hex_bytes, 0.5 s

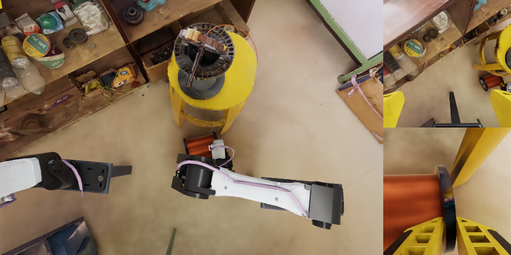R 125 908 63, 8 74 67, 97 -21 12, 13. L -346 257 247, 4 90 43, 100 -1 -7, 94. Camera 1041, 0 98 18, 100 0 0

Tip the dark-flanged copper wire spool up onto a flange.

9B56B073D669649609FFF800800800800800800000
